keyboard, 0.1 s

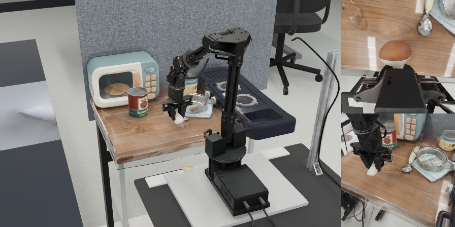R 14 650 1129, -2 100 5, 90 -1 44, 18. Camera 729, 0 50 87, 100 1 0

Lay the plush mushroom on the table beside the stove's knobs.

> d23 f1 w10 e1 x18
